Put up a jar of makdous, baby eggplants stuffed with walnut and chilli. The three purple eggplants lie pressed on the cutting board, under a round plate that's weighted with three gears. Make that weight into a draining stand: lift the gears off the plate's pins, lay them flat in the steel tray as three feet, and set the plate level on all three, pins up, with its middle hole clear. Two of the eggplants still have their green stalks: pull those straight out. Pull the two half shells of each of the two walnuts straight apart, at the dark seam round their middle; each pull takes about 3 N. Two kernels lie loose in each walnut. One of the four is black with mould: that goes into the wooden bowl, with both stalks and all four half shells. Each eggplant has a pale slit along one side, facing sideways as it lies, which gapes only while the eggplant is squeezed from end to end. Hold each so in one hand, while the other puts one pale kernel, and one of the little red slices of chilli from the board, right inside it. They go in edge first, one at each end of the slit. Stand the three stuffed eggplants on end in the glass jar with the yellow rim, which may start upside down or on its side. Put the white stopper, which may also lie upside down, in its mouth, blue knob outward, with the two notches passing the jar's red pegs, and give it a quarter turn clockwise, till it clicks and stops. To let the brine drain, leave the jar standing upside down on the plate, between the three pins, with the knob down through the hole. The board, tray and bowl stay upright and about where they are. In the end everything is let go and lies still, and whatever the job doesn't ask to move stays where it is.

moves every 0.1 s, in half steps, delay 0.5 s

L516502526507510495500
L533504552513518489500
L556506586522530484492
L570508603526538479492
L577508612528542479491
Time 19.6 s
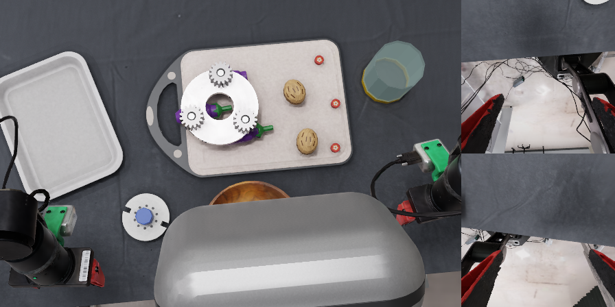C579 R579723266502598479597503525092 L442719240506595468600494502091

L575508612530540483495
L577508612530540485492
L577508610530542485494
L579508610531540487492
L577508610533540489494
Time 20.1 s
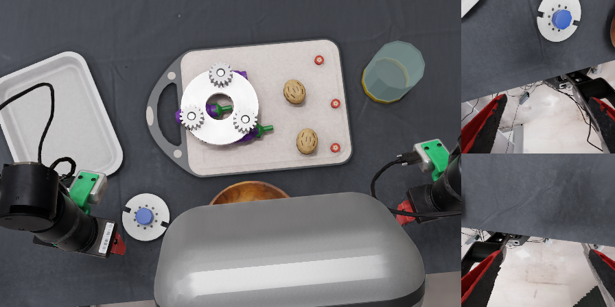C579 R579723266502598479597503525092 L452721256511597481597485480083

L578508608533540493492
L576508606533538493494
L571508590527534495494
L559508572522528496500
L540518542514518497500
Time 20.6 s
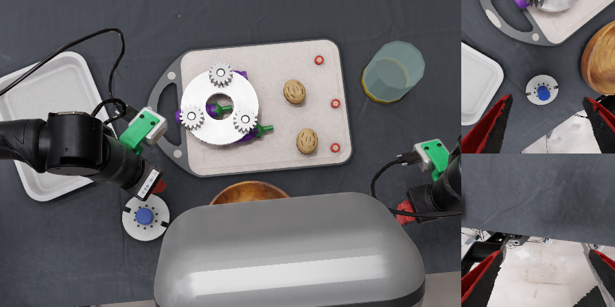C579 R579723266502598479597503525092 L469723285520598502581485443071

L520528516506508499500
L510530501
L506526499
L506514499
L504506498
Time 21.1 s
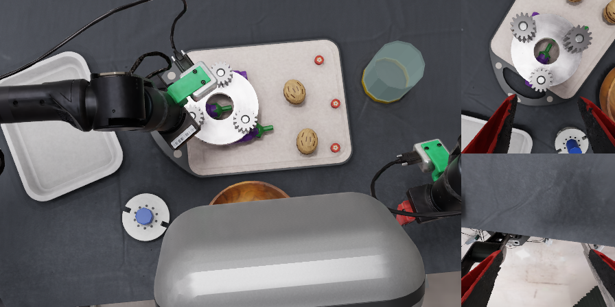C579 R579723266502598479597503525092 L483725308526595519561499421062

L506500501
L506500501
L504502500
L504500500
hold
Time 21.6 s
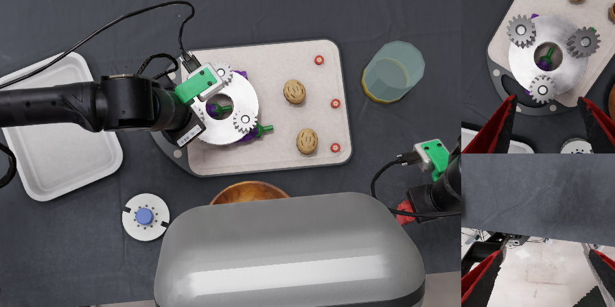C579 R579723266502598479597503525092 L485730309526594520560500420061

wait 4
L500526502
L500550504
L500564500
L500560500
L502550498
L500542498
L502524498498500500469
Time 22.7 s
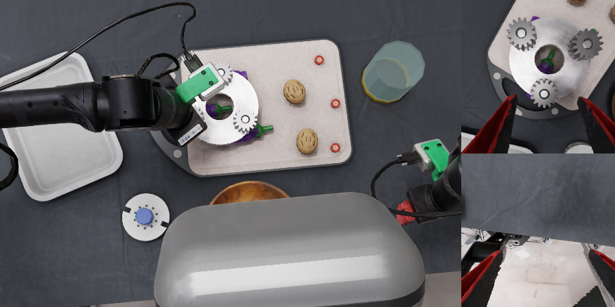C579 R579723266502598479597503525092 L485732310527594521559501419061

L500508498498500500469
L500500500500500500482
L500498500500500500489
L500498498500500500489
L500498498500500500489
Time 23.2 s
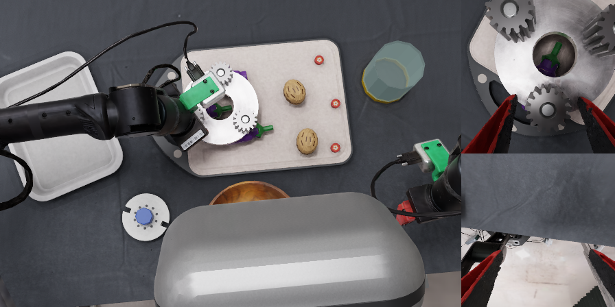C579 R579723266502598479597503525092 L485745310527594520559500419055

hold
L500480500
L500460500
L500442502
L500438504
L487440507
L475442510
L424476519
